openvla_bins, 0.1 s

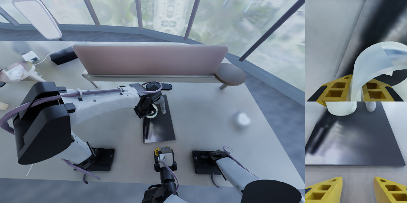R 54 256 456, -6 -50 86, 99 -11 0, 39. L -46 79 550, 0 44 90, 87 -44 21, 7. Camera 560, 0 -45 -89

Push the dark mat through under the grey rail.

128 129 131 128 128 129 216 128 128 128 128 128 128 80
